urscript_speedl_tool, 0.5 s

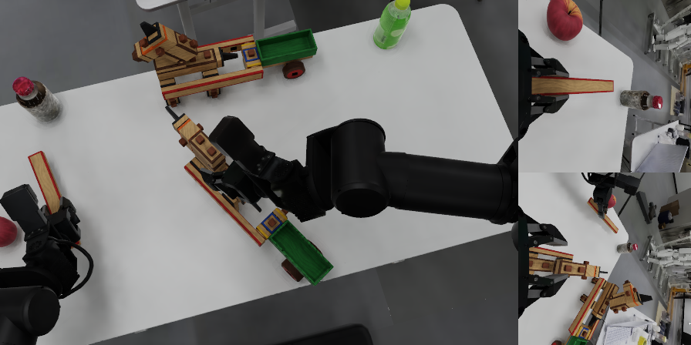R -73 812 253, -62 67 41, 57 2 82, 49. L -418 981 205, -32 71 63, 89 1 45, 31. Camera 1045, 0 96 28, 100 0 0

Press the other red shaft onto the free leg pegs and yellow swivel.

speedl(in_tool([0.010, -0.019, -0.017, 0.33, 0.11, -0.25]), a=5) # right
rq_move(136) # right
speedl(in_tool([0.012, 0.052, -0.096, -0.38, 0.00, 0.44]), a=5) # left
rq_move(255) # left
